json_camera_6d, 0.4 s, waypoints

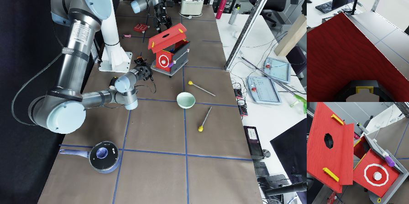R -38 -241 1068, 40 -51 76, 42 84 34, 65. L 79 -462 1102, 23 95 22, -76 32 -57, 83. Camera 1024, 1 -57 -82
{"right": {"position": [-0.038, -0.241, 1.068], "rotation": [0.816, -0.188, -0.547, 0.422, 0.840, 0.341], "gripper": 0.065}, "left": {"position": [0.079, -0.462, 1.102], "rotation": [0.610, 0.030, -0.792, -0.757, 0.316, -0.571], "gripper": 0.083}}

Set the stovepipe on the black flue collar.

{"right": {"position": [-0.067, -0.240, 1.087], "rotation": [0.893, -0.045, -0.447, 0.225, 0.906, 0.358], "gripper": 0.072}, "left": {"position": [0.099, -0.481, 1.119], "rotation": [0.839, 0.125, -0.530, -0.518, 0.480, -0.708], "gripper": 0.042}}
